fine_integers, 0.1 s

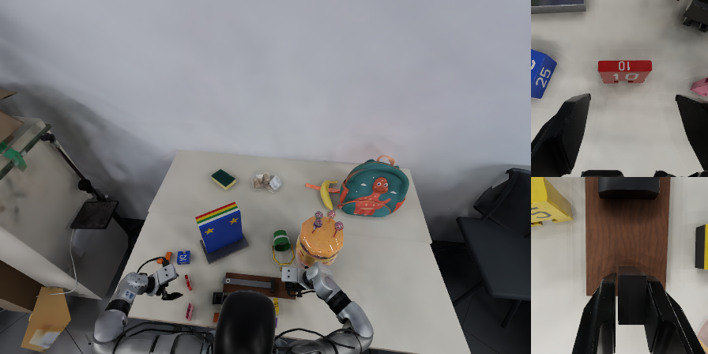R 254 -133 31, 1 43 -90, 100 -1 0, 14. L 216 270 52, 28 -59 -76, -89 -46 3, 66. Camera -78 -38 1030, 64 3 -77, 8 -100 3
25408,-13331,3078,-19899,-19668,-4463,1399,21638,26960,5191,22577,-13561,8150,6586

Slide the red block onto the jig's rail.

25408,-13333,3079,-19904,-19664,-4463,0,22123,27127,4545,22997,-13331,8177,6666
